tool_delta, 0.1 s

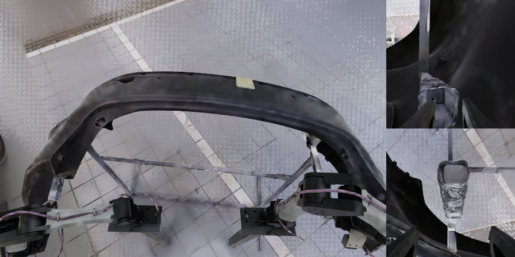R 532 876 159, 3 89 45, -99 -1 10, 62. L -650 1024 229, -17 29 94, -98 6 -19, 24. Camera 2097, -2 85 52, 100 2 0

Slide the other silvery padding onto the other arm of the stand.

R500500500500500500501 L496495497499500499501
